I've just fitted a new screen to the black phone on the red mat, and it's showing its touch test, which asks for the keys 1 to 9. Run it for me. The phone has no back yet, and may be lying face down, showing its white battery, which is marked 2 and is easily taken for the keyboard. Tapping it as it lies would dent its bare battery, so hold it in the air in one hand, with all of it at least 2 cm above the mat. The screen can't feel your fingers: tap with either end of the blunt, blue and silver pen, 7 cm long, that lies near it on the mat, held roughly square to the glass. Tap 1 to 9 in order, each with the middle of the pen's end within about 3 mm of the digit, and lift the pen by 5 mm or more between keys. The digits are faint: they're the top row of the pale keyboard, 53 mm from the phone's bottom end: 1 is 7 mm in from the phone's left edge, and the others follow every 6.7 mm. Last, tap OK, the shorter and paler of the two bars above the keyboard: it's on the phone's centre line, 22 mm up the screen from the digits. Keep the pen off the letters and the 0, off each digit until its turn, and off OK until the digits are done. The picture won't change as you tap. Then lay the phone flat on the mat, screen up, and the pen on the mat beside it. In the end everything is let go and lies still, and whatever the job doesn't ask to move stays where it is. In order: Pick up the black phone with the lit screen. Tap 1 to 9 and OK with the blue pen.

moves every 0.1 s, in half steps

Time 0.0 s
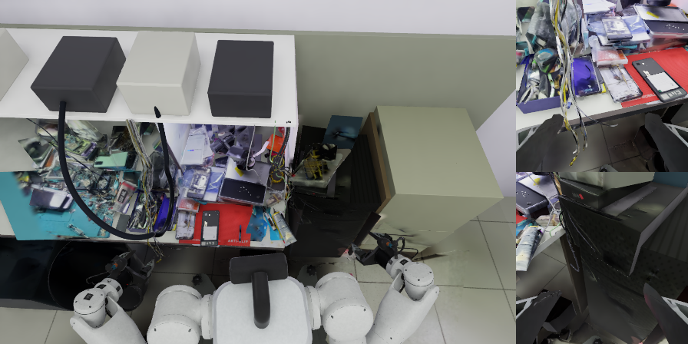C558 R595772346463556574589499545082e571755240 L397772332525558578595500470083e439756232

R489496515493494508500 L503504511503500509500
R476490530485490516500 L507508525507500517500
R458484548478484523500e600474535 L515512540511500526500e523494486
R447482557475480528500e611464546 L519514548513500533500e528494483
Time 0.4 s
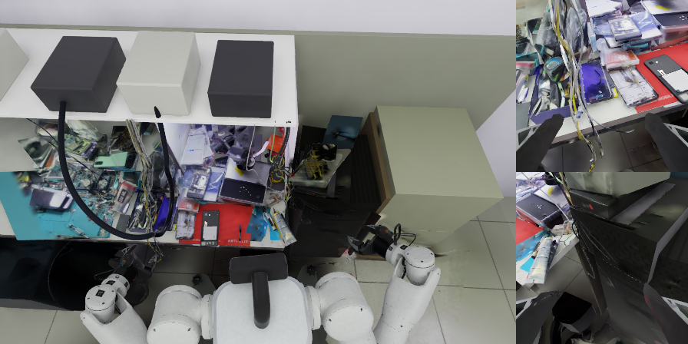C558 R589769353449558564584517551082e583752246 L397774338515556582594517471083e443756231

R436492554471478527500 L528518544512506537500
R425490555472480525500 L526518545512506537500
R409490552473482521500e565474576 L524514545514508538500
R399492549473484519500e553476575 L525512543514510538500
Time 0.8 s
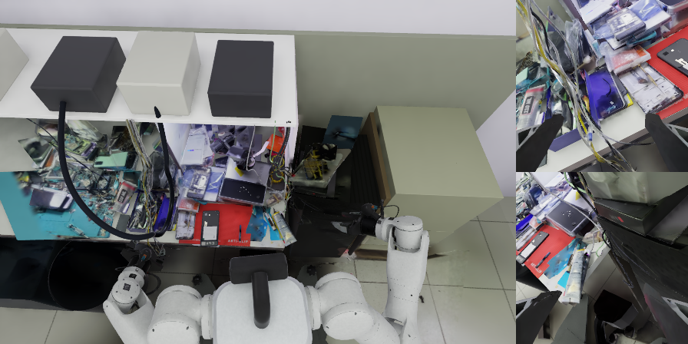C558 R572766364432559544572542555082e600746260 L401777348503550586583546470083e449756231

R388504537476486511500 L524514539512510537500
R382506531480490504500 L524512537512512537500
R370522515478492497500e579398555 L524510532512516535500
R355530504477494493500e556424571 L523512528512518535500
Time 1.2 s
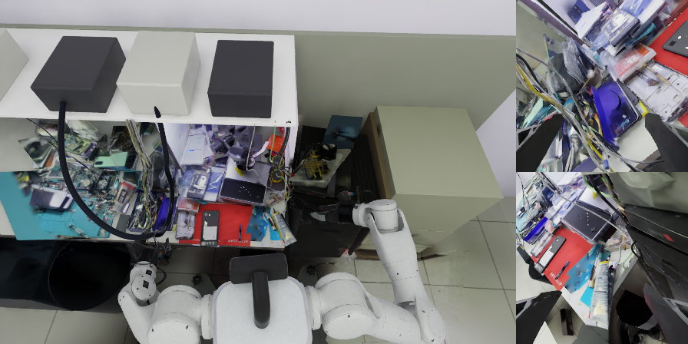C558 R551766370428560534568551553082e611735270 L405778355499542591564570468083e451756231

R351532496481498488500e529458578 L520512523510518535500
R352530491484500485500e503494580 L521510521510520535500
R356528485491502483500e477532577 L518506518512522535500
R357526484495504482500 L519506514513522533500
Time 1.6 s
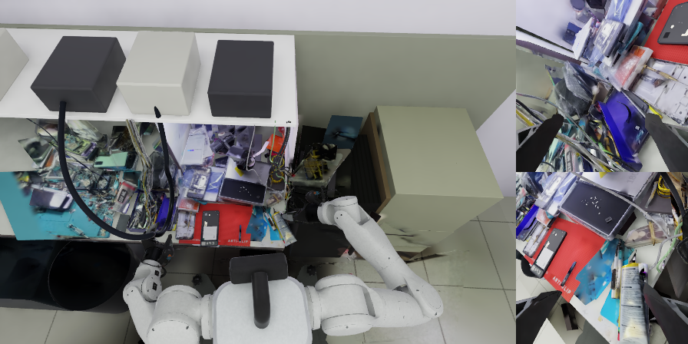C558 R527773370436570530575549546082e611734284 L409779360503533594538587469083e449756230

R355524481498506480500e436570581 L516504509513524533500
R353522480498508479500e426560592 L517504507513524531500
R357526475501508477500e412556597 L514502502513526531500
R362528473501508477500e393556591 L516500501514526529500
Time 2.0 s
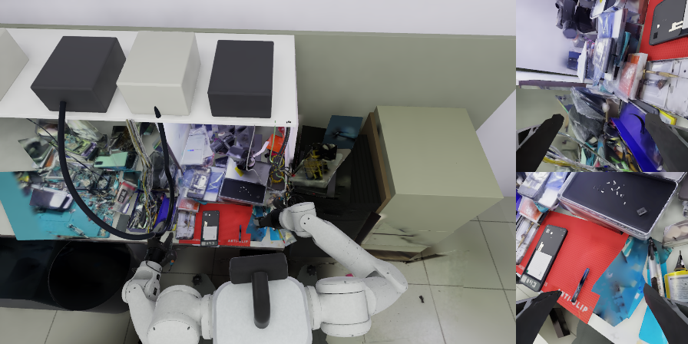C558 R501779367451580535585536538082e595747299 L413779361514524596511596474083e444755230

R371528471501510477500 L514498496515526527500
R382532477503514476500 L514496494517528528500
R380536474503516476500 L511494491517528526500e435480493
R385542473501516475500e376482590 L509492490518528524500e421470491
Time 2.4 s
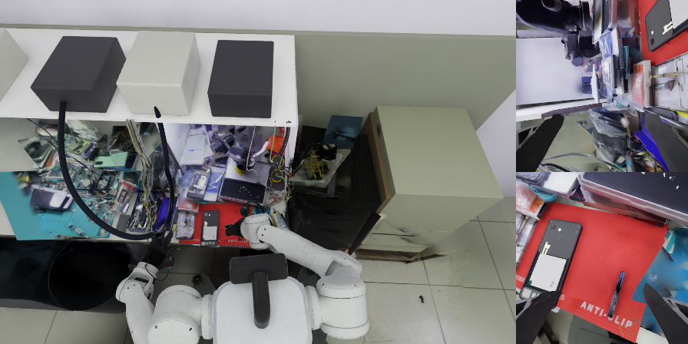C558 R477786362469586541594521527082e567754313 L416776360529514595489599489083e435753230

R388546476503518476500e398396657 L513498483517532526500
R404544494509520471500 L515498479518532524500
R414544509511520472500 L511494478520530523500e424462504
R421548513510520474500 L511492478521530521500e419456507
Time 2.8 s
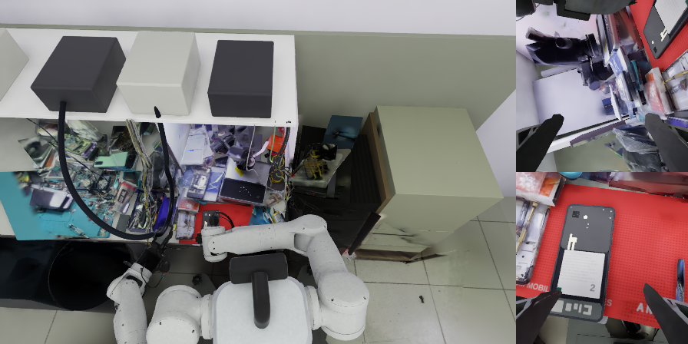C558 R455796359490588546599505512082e542737334 L419774356547506588472596509083e421747231

R444548519505520483500e386464497 L513496472518530522500
R465540527502516492500 L513494472521528521500
R486528531501512498500 L509494478519524514500
R496520520498506501500 L505496483514518510500
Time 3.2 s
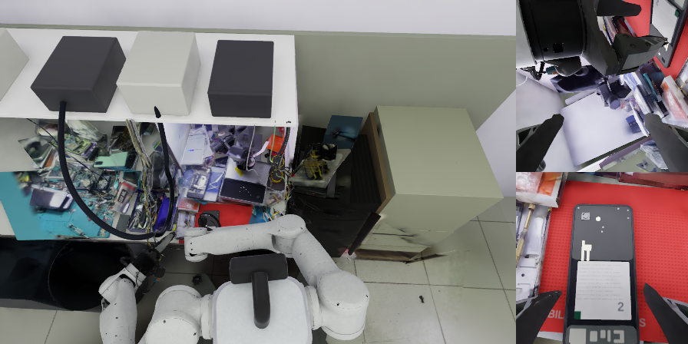C558 R449802364499588547600500503082e527733333 L422772351562500578464589528083e411742233

R501510509e496488505 L500498494506510506500
R501504502e498486508
R503498505
hold
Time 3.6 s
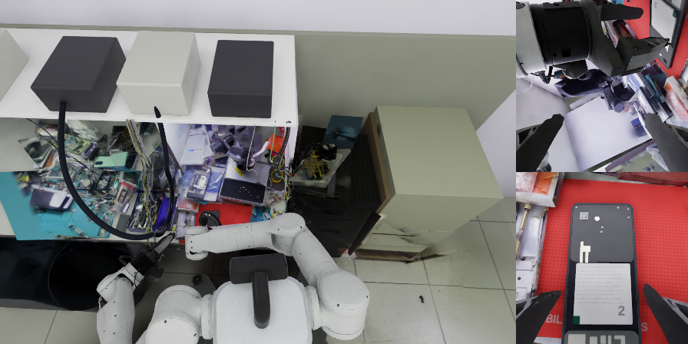C558 R449803364499588547600500502082e527731334 L421772350565500576463588531083e410741234

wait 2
R500504500
R499506502
R499508502
R500508500502500499500e494484506
R501510498e493480508
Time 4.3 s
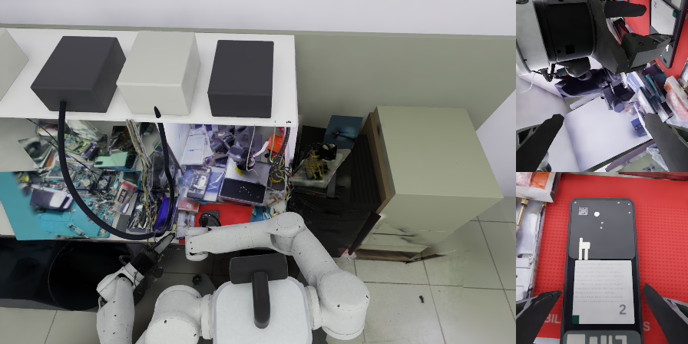C558 R449805364499588547600500502082e526730334 L421772351565500576463588531083e409741234

R501506504
R501508504
R499506502
R500508500e496488505
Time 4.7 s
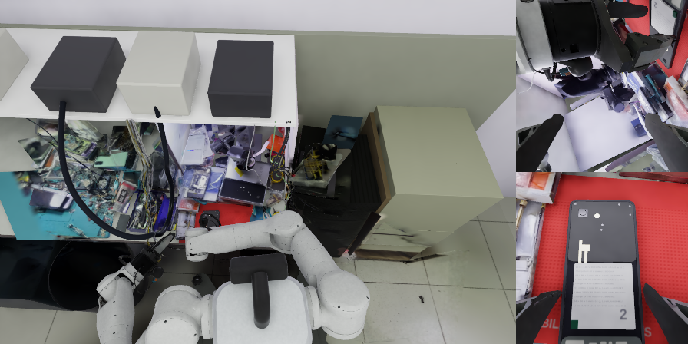C558 R449806364499588547600500502082e525729335 L421772351565500576463588531083e409741234

R501510498e496484507
R501506504
R501506504
R499506502
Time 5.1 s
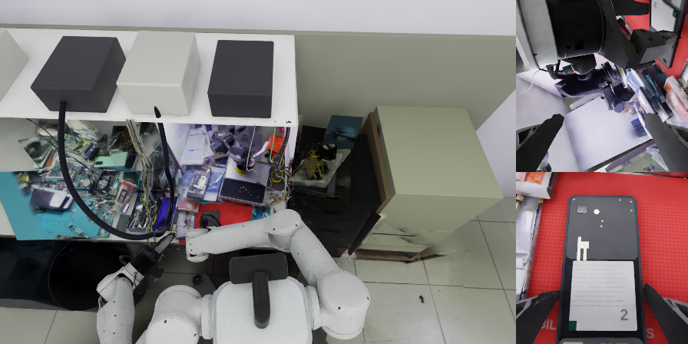C558 R449808365499588548600500502082e525727335 L421772351565500576463588531083e409741234

R500506500
R499506498
R501504498e497490503
Re499490504
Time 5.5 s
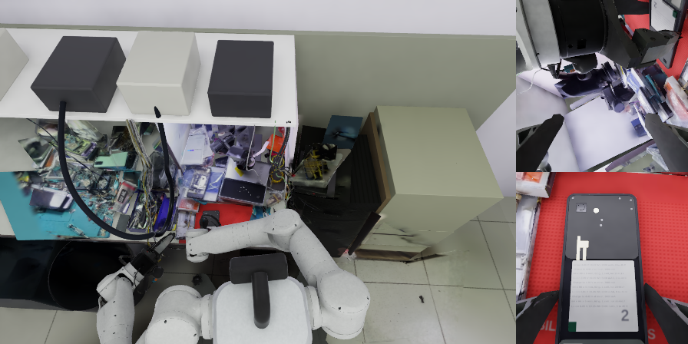C558 R449808365499588548600500502082e524727335 L421772351565500576463588531083e409741234

hold
hold
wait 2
R500500500
hold
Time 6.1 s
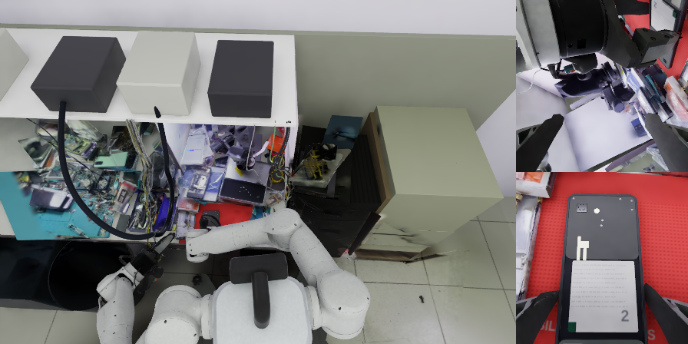C558 R449808365499588548600500502082e524726335 L421772351565500576463588531083e409741234

R500500500498500499476
R500500500498500499476
R502500501500500500484
R502500501500500500484
R502500501500500500484
R504486499499496502490
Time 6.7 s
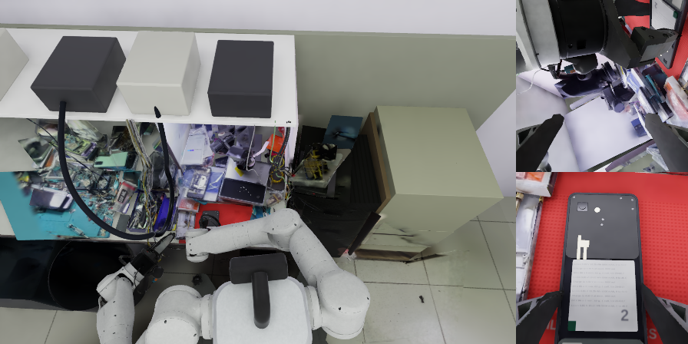C558 R449808364499588547600500503075e525725336 L421772351565500576463588531083e409741234

R505474497501494502490
R509444497501484509490
R512422493502476515490e570446544
R524414497504468522490e601440547 L512498502501504502500
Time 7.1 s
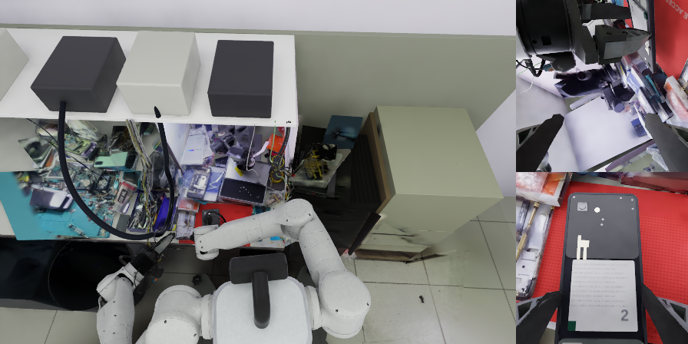C558 R452800363490588546599505512075e534721341 L421772351565500576463588531083e409741234

R529416494505462525490 L522494504503510505500
R538434491503462526490 L538488507506520506500
R535442490501462530490 L549486511508526509500
R540458491501462530490 L559490512510530509500
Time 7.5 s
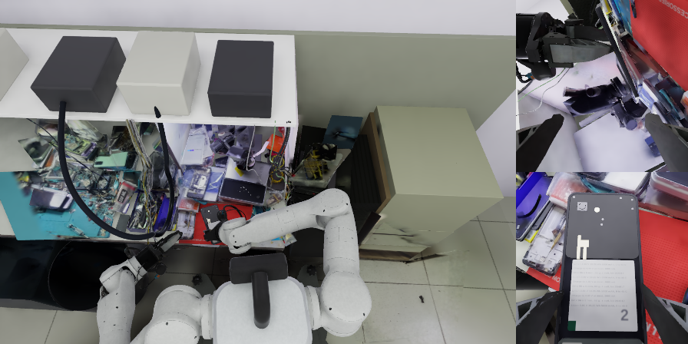C558 R459786361458582539587525542075e563712344 L430770351576501565465585540083e405741240

R544468494503464530490 L566488510514534510500
R546480493501464530490 L566492510515534511500
R545484491501464530490e614498447 L566492510516534509500
R548488494503466530490e599502442 L567494508516532509500
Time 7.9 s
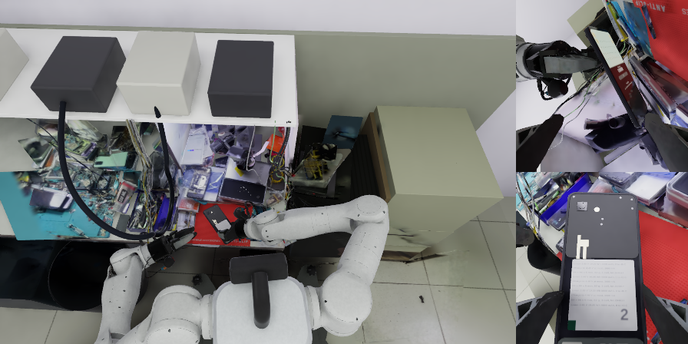C558 R468782359432569524564541564075e587710337 L444770352589501545471578556083e400741251

R547492491501466530490 L566494510518532510500e479498563
R548496492502466528490 L565496507520532508500e482498566
R549496496502466528490 L565498505520532508500
R548496492502466528490 L567500506520530508500
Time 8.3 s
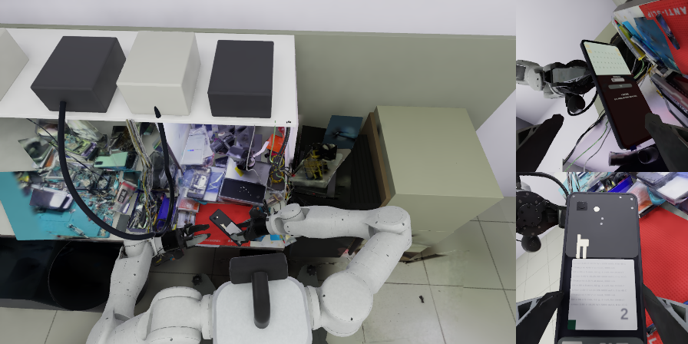C558 R477780355414552503534552578075e599709328 L458770352597503524481568571083e398742263

R548494494504466526490 L567498506523530507500
R545490489505466525490 L565498505523528507500e502504563
R543484488505466525490e505516491 L561498506521526506500e500498561
R533482487503472518490e502516492 L544498505515520507500
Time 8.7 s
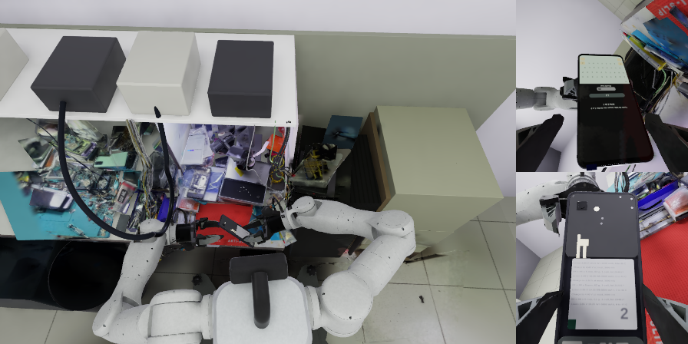C558 R485777351409536481504554584075e601711325 L470771352600506505492556582083e399743274

R523480494503480511490 L534498504513514504500
R509484499504490507490 L520498502508508500500
R501494502 L508498502e497496510
R498494501 Le494494505
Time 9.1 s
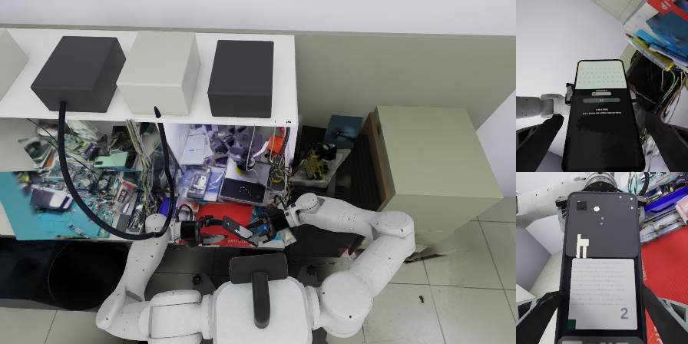C558 R488776350409533476497553585075e601711325 L473771352600507500496553585083e400743277

R498496501
R498496501
R498496499
R498496499
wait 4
L513500500
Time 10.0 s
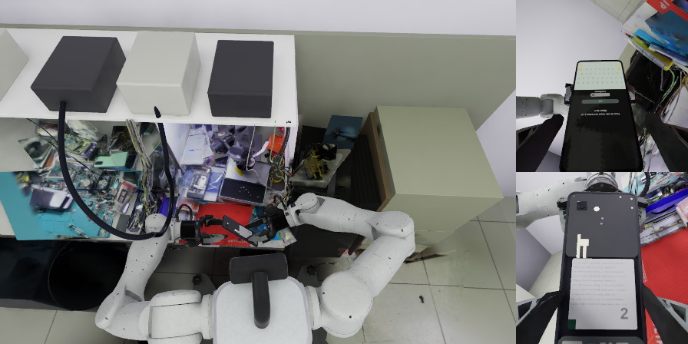C558 R487775350408532476496552585075e601711325 L473771353600507501495552585083e400743278

L525500499
L540498498
L547500496499504498500
L541502496e500498513
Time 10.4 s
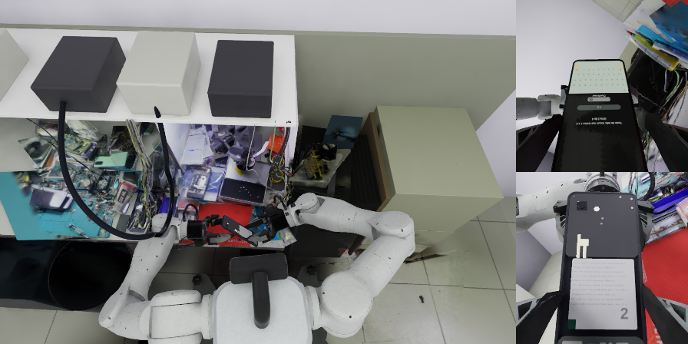C558 R487775350408532476496552585075e601711325 L480771353600507500496553585083e401745278

L532500497e496492513
L518498497
L511498497
L507498498500502500476
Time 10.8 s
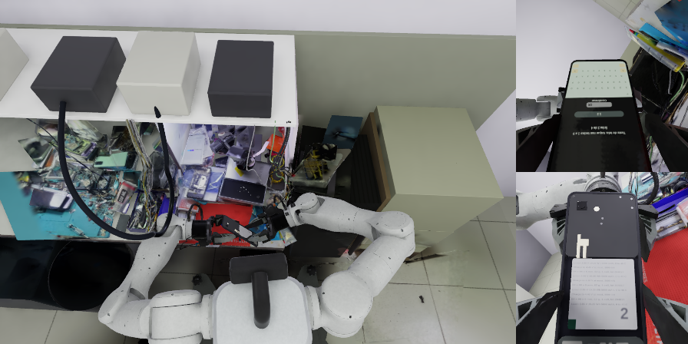C558 R487775350408532476496552585075e601711325 L483771353600507500497553585079e401744280

L504498499500502500476
L504498501500500500485
L504500499498500499484
L504500499498500499484
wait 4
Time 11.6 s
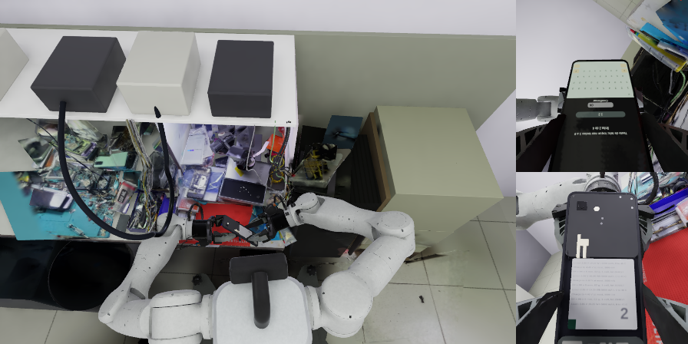C558 R488775351408532476496552585075e601711325 L484771353600507499497553585075e401744280

R500500500500500500514
R500500500500500500508
R500500500500500500506
R500502500
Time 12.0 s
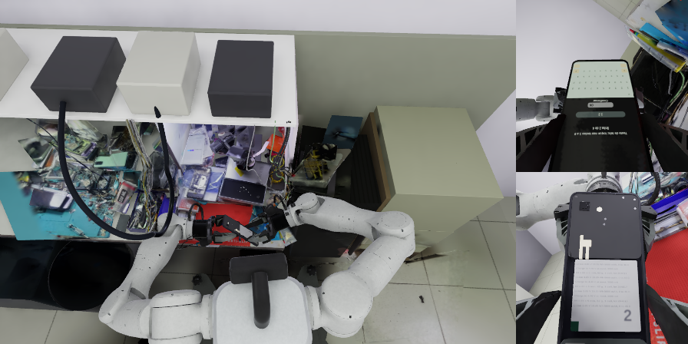C558 R487775350408532476496552585081e601711325 L484771353600507500497553585075e401744280

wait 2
R503502503499504498500 L492502498494496500490
R505500506497506495500 L485506495487492500490
R508498507497510491500 L468514495477486501490
R512498510496516486500 L459516492468482501490
